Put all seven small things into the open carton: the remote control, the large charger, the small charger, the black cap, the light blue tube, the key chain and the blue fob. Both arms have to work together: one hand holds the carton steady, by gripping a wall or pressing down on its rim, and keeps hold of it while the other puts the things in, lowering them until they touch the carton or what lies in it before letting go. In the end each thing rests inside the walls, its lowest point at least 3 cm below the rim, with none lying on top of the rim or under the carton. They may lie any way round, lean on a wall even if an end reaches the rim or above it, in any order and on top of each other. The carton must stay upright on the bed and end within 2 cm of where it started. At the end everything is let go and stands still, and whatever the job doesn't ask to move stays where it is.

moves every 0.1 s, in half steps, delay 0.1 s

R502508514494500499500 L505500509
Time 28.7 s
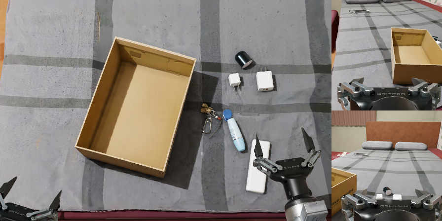C571 R559762333487524596599498514104e577744173 L427763302525557579595499470104e430728157

R502516530490502498500 L511500517
R506528566471504494486e548554602 L524498541494500501481e438512533
R507546590450506491486e632552681 L533498560492500501481e376494553
R507532604444506488475 L552498577490506503460
R507540600437504485482 L556510581482506505465
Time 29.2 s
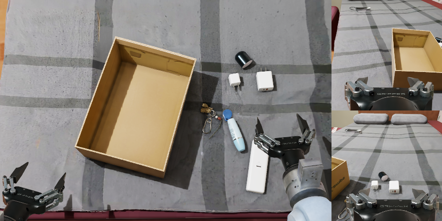C571 R560770346491549587600500510089e590749196 L431763312524559577596498472082e415728166

R524582595414508480477e721300884 L556522581481506507460e290412689
R558606607395512471485e652250910 L551526581481504507474e356440699
R599618607394518465491e593222882 L536524565489504506486
R640618609397522461500e537204846 L522520555495502505500
R668586598421528459500e510246755 L515520534e479490566
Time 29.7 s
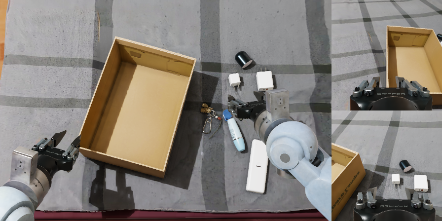C571 R541787362483583553598508518064e619728254 L444768332523570567596496471035e376713204

R677550589448530463500e495302671 L507512523e478474546
R646508573478524473500e495376588 L501510508
R569486542500510488500 L498504502
R504506497
R500504498
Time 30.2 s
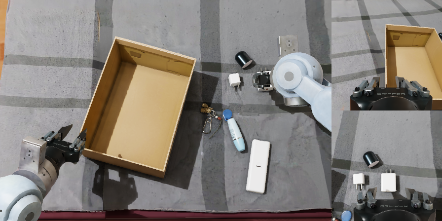C571 R563793373503594535600495505063e619702280 L445770334523571567595497470035e374712212

hold
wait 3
R497512505 L501512508
R496522511 L502526516
R498540514 L509544523500500498495e499508533
R503550518e480488525 L512552528500500498495e502512540
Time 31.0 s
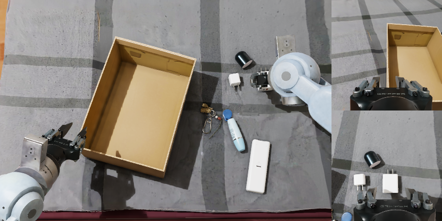C571 R562797375502594535600495506063e617702282 L446774338523570568596496471034e375714214

R504546514e482478527 L507548523498500500493
R508528515 L509538519498500500495
R506514513 L508524511e496494527
R503510508 L505516507e486476526
R503506504500500500463e496480513 L499508504500502502474
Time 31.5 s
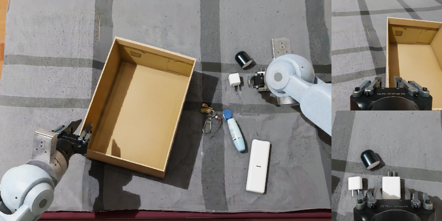C571 R563804378503594534600495505063e614701286 L447782342523571567596497471027e375716221

R500504500500500500463e496478511 L502504500500500500474
R503496506502500498474 L502500498500500500485
R501496504502502500488
R499496504500502500488
R498496502500500500488
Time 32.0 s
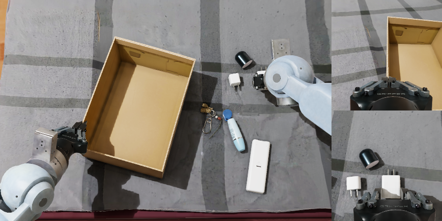C571 R563806377503594534600495505040e613699287 L447783343523571567596497471003e374715222

R498484502
R498476498
R483452494
R469434493502498502490e507454507 Le488474516
R445424494505496503490e500448514 Le487468518
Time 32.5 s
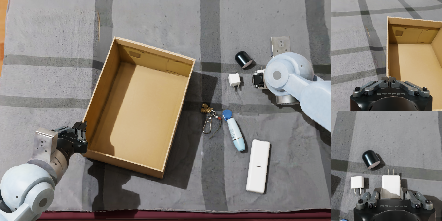C571 R559797376502594534600496505040e614696288 L447783342523571567596496471003e374714223

R442428492
R450454493502496500490
R461470498
R488488498e497480507 Le492480513
R494494501e499482504 Le492480511
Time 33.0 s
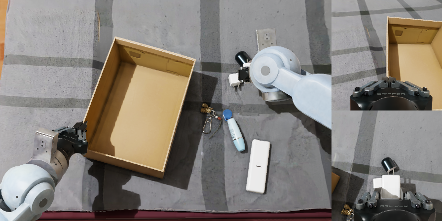C571 R550787375502593536600495507040e613689290 L447783342523571567596497471003e373712224

hold
hold
hold
hold
hold
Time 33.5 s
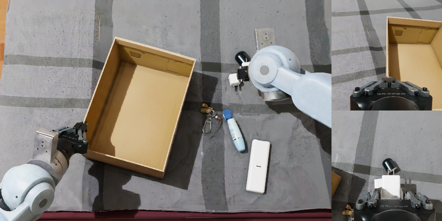C571 R550786375502593536600495507040e613687291 L447783342523571567595497470003e372710226

hold
hold
hold
R486488498
R471478498
R433456496504496501490
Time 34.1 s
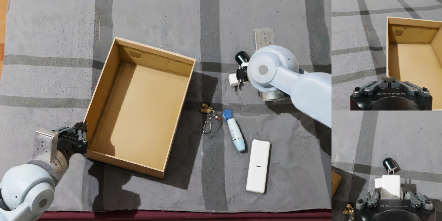C571 R547784374502593536600495507040e610686293 L447783342523571567596497471003e372709226

R406438494505496503490
R379434490505492505490e451472538
R374438493509492503490e441476541
R371458491509492503490
R363474488507490505490
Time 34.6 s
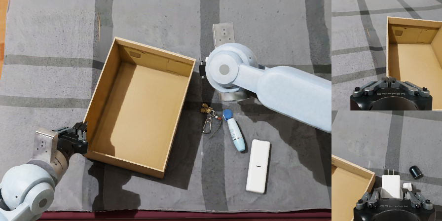C571 R522771373499592540599497511040e600683300 L447783342523571567596497471003e372709226

R368502495509490503490
R369524501509492503490
R384560507507492503490
R395580516507492503490
R420602520507496503490e421586500
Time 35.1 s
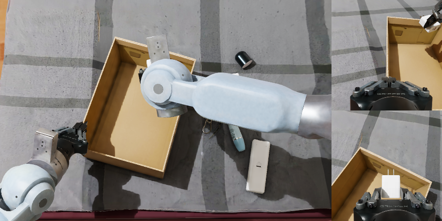C571 R487776373491588547598499520040e577689308 L447783342523571567596497471003e372709226

R428608521507496503490e426594489
R455602513
R471582510500500500490
R492560513
R499548504e486542486
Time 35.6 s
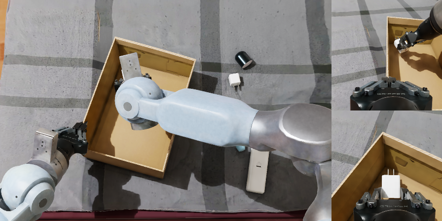C571 R472800377488586550597500523040e561705306 L447783342523571567596497471003e372709226

R503530504e496536486
R500522498
R500510500
hold
R500502500500500500514
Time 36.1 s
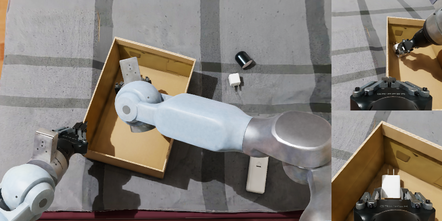C571 R472804377488586550597500523040e559710305 L447783342523571567596497471003e372709226

R500502500500500500512
R500502498500500500509
hold
hold
hold
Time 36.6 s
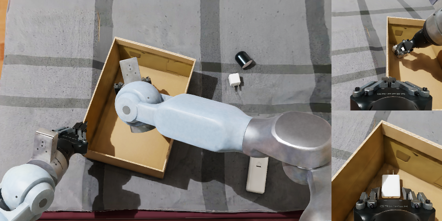C571 R472804377488586550597500523050e560709305 L447783342523571567596497471003e372709226

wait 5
R502484500
R504468497
R518430483498502500500
R531402467498506500500
R545394449498508500500e572484497
R552400432496508501500e578486492
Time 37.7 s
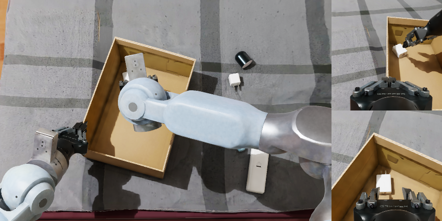C571 R478789372492586550598499518050e568705305 L447783342523571567596497471003e372709226

R567422417492510503500
R574432416494512503500
R584452413494512501500
R588466410494512501500e584458479
R596482411492514501506e587454475
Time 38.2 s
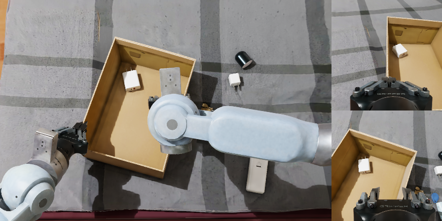C571 R502773349498590544600501503050e592701300 L447783342523571567596497471003e372709226

R600490414494514499506
R602506412494514499509
R600514410492512501506
R602528412492512499509e586470439
R603534418492514501506e581464435
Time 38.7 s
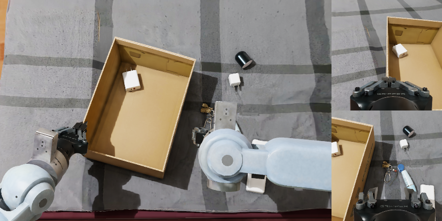C571 R529775328504592539599500489062e614696287 L447783342523571567596497471003e372709226

R603548428494512501507
R602558436494510499500
R581572447492506499500
R564574468496506501500
R540558486
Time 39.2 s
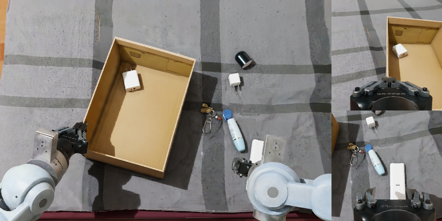C571 R551789315506593535598501481068e629692271 L447783342523571567596497471003e372709226

R523542494
R507520503e499494506
R506508499e497492507
hold
hold
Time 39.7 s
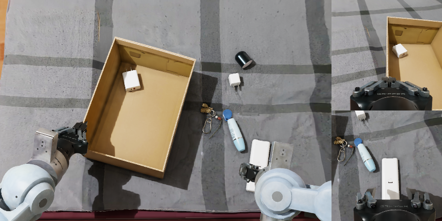C571 R554794314507594534598500480068e631693268 L447783342523571567596497471003e372709226

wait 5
R501512504
R503524508500498500500
R504538512
R504548512
R504542512
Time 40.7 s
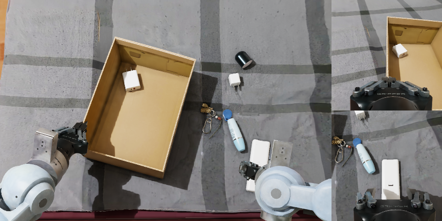C571 R554801317506594534598501481068e630694269 L447783342523571567596497471003e372709226

R505534507
R501522506
R500514502
R498506502500500500465
R498504500500498500465
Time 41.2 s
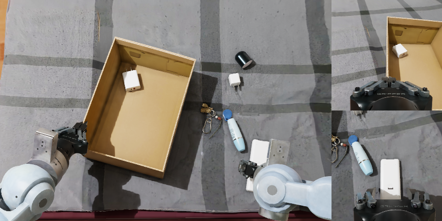C571 R555805319506594534598500481063e629696270 L447783342523571567596497471003e372709226

R498502498500498500475
R499502496500500500489
R499502496500500500489
R499502496500500500489
R497486496
R497470494
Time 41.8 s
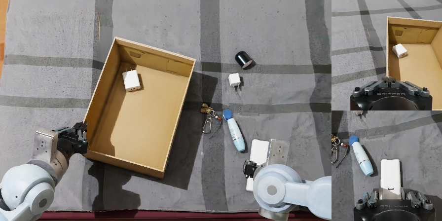C571 R555805319506594534598500481045e629696270 L447783342523571567596497471003e372709226

R491430505
R482400515502498500490
R477412522
R480440517502496502490
R491470509
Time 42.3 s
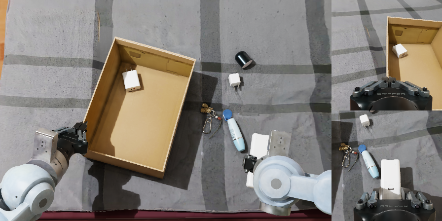C571 R552789319506594533598499482045e630691271 L447783342523571567596497471003e372709226

R495486509
R499494504
R498496502
R499496504
R498496502
R498496502
hold
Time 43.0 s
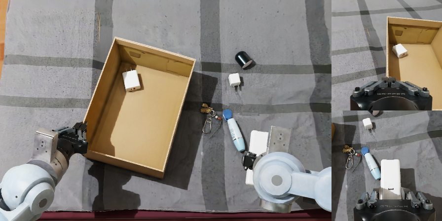C571 R551787320506594534598500483045e630690271 L447783342523571567596497471003e372709226

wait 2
R493486505
R485470510
R456444531
R434428544500496500490
R408428564502494502490
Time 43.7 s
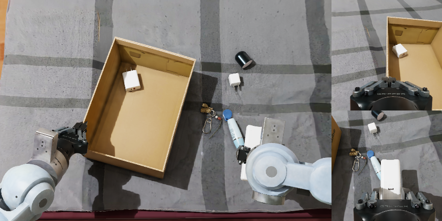C571 R543777324506594532599500484045e623687279 L447783342523571567596497471003e372709226

R401440571502494502490e419462591
R394456574502494500490e404462589
R395464580504494499490
R390482577502494500490
R390490579504494499490
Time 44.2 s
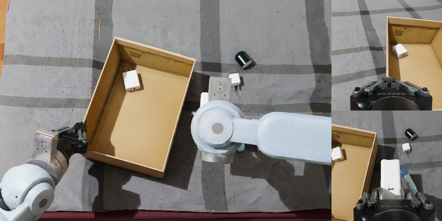C571 R518767340503594534600500491045e603683298 L447783342523571567596497471003e372709226

R394512576504496499490
R396530578502496500490e391508541
R415568569502496500490e403528527
R438596562504496497490
R468622541502496498490
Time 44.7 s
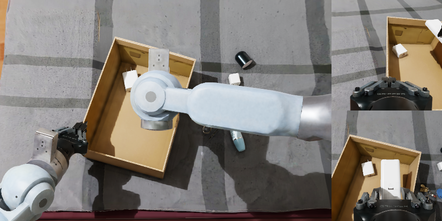C571 R489777360500593538600501498045e576688308 L447783342523571567596497471003e372709226

R482628529502498500490
R501612518502500498490
R503590508e484564486
R505560505e492554485
R503550495
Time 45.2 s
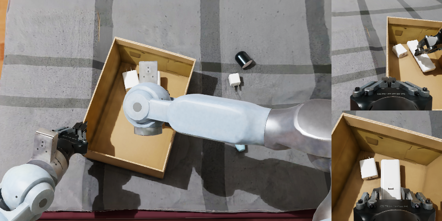C571 R486800365500592540600500500045e567700307 L447783342523571567596497471003e372709226

R498530498
R500520498
R502512500
R502510498e501514496
R502508498500498500514e501514496
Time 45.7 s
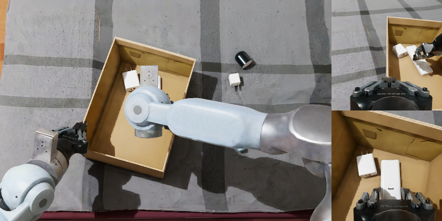C571 R486804365500592540600500500045e566704306 L447783342523571567596497471003e372709226

R501508496498500500512
R503508495498500500509
R504506497
R502504498
R504502499
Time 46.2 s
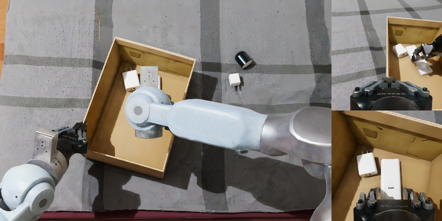C571 R486805364499592539600501500055e567706306 L447783342523571567596497471003e372709226

hold
hold
hold
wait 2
R498482502
R499464504
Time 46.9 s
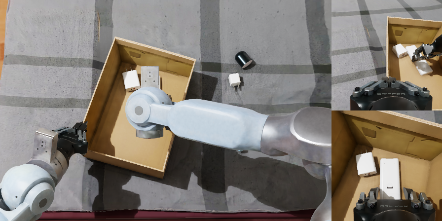C571 R486805364500592539600500500055e568704306 L447783342523571567596497471003e372709226

R503418518502492500500
R508384529502486500500
R533370546504482501500e561444503
R554376549504476501500e578444494
R591408543502474502500
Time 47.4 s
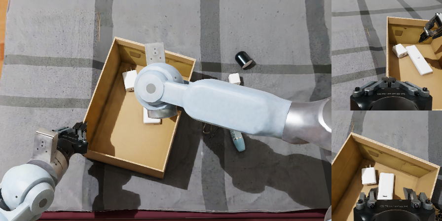C571 R491783370495592539599500513055e577695306 L447783342523571567596497471003e372709226

R609430538504472501500
R632464531504472499500
R633484523502468502500
R637508522502470502500e586412453
R642522527504474499500
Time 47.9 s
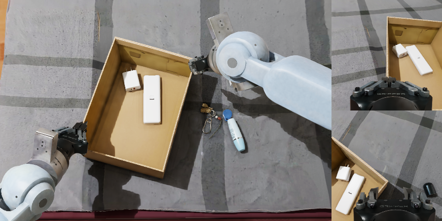C571 R524772379480590538590502543055e605682297 L447783342523571567596497471003e372709226

R634546533504476497500
R627568536502480498500e522488483
R592582537500486500500e491500507
R573582542502492498500
R533560533
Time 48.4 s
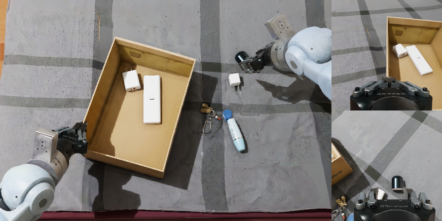C571 R549786386473590536581501559055e612675292 L447783342523571567596497471003e372709226

R515546518
R500516512e480498515
R499504506e487488510
R501496506
R497494507
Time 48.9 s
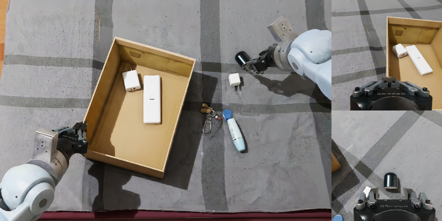C571 R552795389474590535581500559055e608677295 L447783342523571567596497471003e372709226

R497494505
R497494505
R499496504
hold
hold
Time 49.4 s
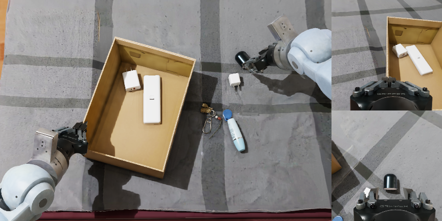C571 R552794390474590536581500559055e608677296 L447783342523571567596497471003e372709226

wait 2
R495510505500502500500
R491522509500504500500
R488538512498504500500
R490546516498506500500e461520524
R492540515e465514521
R499534510
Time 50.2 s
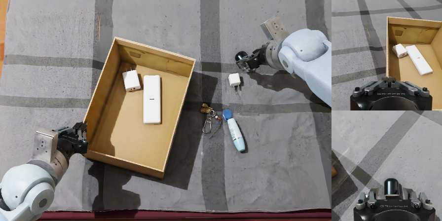C571 R549800393474590536583501556055e602681299 L447783342523571567596497471003e372709226

R501524506
R500518502
R500510500500500500468
R502506498500500500468e493496505
R502504498500500500477e494494503
